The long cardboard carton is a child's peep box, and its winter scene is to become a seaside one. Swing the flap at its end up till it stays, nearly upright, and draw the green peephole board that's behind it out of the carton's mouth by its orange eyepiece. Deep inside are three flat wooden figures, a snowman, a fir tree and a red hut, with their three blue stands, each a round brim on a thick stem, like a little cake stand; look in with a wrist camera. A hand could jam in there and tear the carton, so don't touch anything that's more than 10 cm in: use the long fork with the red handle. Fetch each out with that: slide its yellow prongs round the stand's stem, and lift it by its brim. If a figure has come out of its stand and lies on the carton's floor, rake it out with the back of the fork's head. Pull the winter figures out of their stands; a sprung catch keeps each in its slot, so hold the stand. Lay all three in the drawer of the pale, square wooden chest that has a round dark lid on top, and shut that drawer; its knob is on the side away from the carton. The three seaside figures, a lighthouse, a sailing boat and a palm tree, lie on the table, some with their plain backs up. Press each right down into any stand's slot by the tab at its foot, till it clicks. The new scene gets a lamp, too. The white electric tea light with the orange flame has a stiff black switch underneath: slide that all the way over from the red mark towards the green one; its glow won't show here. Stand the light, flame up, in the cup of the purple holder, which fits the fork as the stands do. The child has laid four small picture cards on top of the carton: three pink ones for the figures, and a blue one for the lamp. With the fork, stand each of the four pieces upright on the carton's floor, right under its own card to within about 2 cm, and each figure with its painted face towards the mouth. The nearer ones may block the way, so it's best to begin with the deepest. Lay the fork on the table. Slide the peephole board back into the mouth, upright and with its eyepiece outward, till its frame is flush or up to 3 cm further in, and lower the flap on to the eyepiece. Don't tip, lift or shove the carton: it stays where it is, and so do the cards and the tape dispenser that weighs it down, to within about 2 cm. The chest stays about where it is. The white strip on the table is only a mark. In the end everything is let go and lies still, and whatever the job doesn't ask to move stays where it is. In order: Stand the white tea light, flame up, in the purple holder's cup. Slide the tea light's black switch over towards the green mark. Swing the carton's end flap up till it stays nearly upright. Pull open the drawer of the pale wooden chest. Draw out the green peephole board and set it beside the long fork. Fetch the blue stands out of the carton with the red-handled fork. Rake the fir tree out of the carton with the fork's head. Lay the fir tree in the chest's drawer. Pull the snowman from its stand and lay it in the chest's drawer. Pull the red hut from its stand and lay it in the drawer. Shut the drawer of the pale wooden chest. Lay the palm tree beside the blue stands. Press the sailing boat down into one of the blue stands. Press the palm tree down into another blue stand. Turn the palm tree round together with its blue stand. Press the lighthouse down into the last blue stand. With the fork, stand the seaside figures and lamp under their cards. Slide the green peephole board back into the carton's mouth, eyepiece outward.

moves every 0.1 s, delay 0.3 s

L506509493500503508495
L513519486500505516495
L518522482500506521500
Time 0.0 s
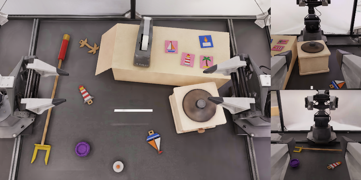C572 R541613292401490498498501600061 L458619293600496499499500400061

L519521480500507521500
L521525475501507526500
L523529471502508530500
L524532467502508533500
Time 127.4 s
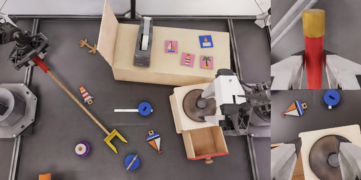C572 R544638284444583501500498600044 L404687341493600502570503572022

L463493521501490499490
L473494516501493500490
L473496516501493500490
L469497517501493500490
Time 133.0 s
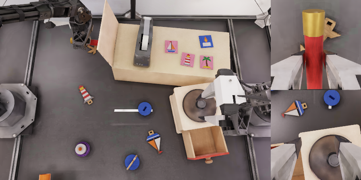C572 R544638284444583501500498600044 L450690362491600498511503599022

L514493500
L513492500
L512493500
L511493501
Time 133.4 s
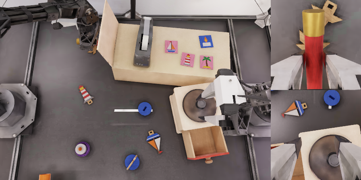C572 R544638284444583501500498600044 L456690362491600498511503599022

L510492501501500497490
L508490501501500496490
L509489501501500495490
L510489501501500494490
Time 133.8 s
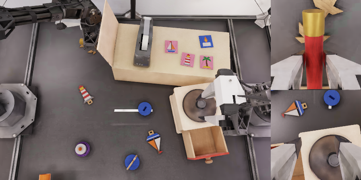C572 R544638284444583501500498600044 L459690361491600498511503599022

L508488502501500495490
L506488503501500496490
L505488503502501497490
L504489503502501497490
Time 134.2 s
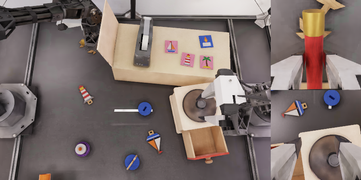C572 R544638284444583501500498600044 L461690361494600498510503599022

L504489502502501497490
L504489502502501497490
L503489503502500497490
L503489502502501497490
L503489502
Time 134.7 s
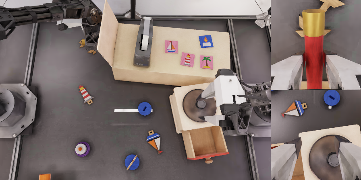C572 R544638284444583501500498600044 L461690361495600498510503599022

L502489502
L503489501
L503489501
L502489502
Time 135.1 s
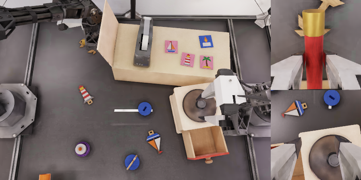C572 R544638284444583501500498600044 L462690361495600498511502599022

L502489502
L502489501
L502489501
L503489501
L503489501
L503489501
L502489501
L503488502
L502489501
L502489501
L502489501
L502489501
L488488503
L473489504
L474488505
L468488507501498498490
L464489506
L470490505
L469490506
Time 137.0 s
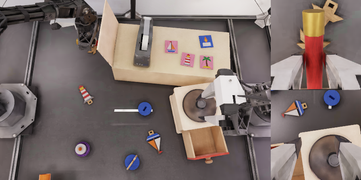C572 R544638284444583501500498600044 L455690362495600498512503599022

L464491505
L470491505
L468492506
L465491505
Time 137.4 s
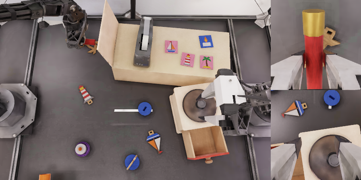C572 R544638284444583501500498600044 L444689363495600497512503599022

L470492504
L467492505
L464493504
L470493504
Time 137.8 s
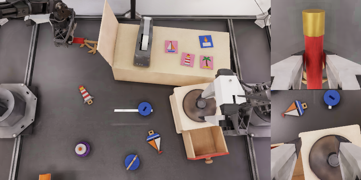C572 R544638284444583501500498600044 L433689364496600497512503599022

L467493505
L464494504
L469494503
L466495504
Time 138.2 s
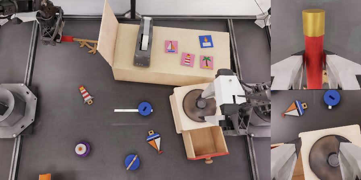C572 R544638284444583501500498600044 L423688366496600497511503599022

L464495503
L470495503
L467495503
L464495503
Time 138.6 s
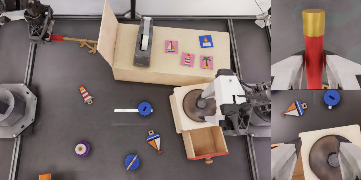C572 R544638284444583501500498600044 L412688367497600497512503599022

L469495503
L467495504
L464495503
L469495502
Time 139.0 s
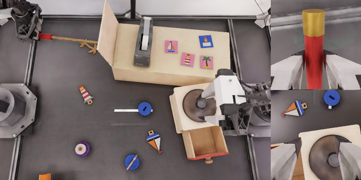C572 R544638284444583501500498600044 L401688368497600497512503599022

L467495502
L465495503
L469496502
L466496502
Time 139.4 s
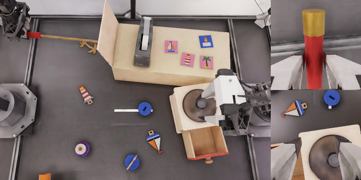C572 R544638284444583501500498600044 L391688369497600497511503599022

L464495503
L469495504
L468495505
L464496505
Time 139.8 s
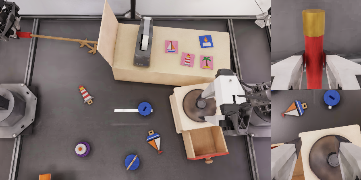C572 R544638284444583501500498600044 L379688370498600497512504599022

L469496504
L471494498502504500490
L475493494502511500490
L484493490502514500490
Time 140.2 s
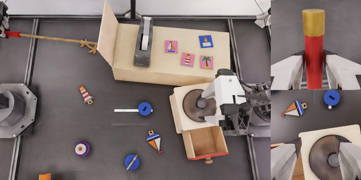C572 R544638284444583501500498600044 L368688370498600497512503599022

L494492487502514500490
L510493485502516500490
L519495484502516500490
L530496483502515500490
